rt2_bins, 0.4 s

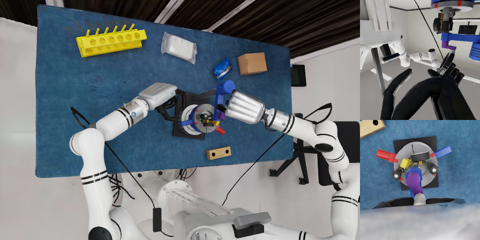R 438 19 264, 0 1 -100, 23 97 1, 16, tips -10 99 114, -28 113 143, -26 72 85, -38 80 64, -56 81 57. L 416 180 258, -54 -84 0, 84 -54 -2, 28, tips 24 96 112, 48 124 136, 41 79 83, 54 82 67, 68 86 54. Camera 345 507 967, 6 -42 -91, -1 -91 42

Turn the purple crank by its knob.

0 118 110 128 128 128 128 255 128 128 128 128 128 128 128 128 128 128 128 128 128 128 128 128 128 128 128 128 128 166 128 128 128 128 128 128 128 128 128 128 128 128 128 128 128
